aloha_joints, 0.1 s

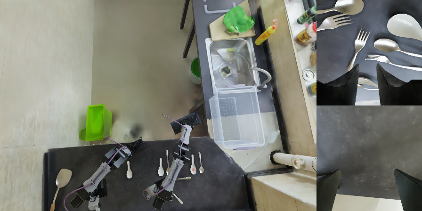R joints -67 88 76 -69 -14 -54, 125 -480 133, 28 -4 -96, -19 -98 -2, 86. L joints -49 131 121 -79 -1 42, 303 -67 87, 3 -1 -100, -100 0 -3, 27. Camera -5 -1 1348, -16 7 -99, 41 91 0
[-0.847, 2.280, 2.118, -1.380, -0.021, 0.727, 0.31, -1.162, 1.538, 1.318, -1.205, -0.245, -0.939, 0.99]

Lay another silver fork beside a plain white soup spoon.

[-0.804, 2.312, 2.181, -1.370, -0.008, 1.023, 0.31, -1.162, 1.538, 1.319, -1.205, -0.245, -0.939, 1.00]
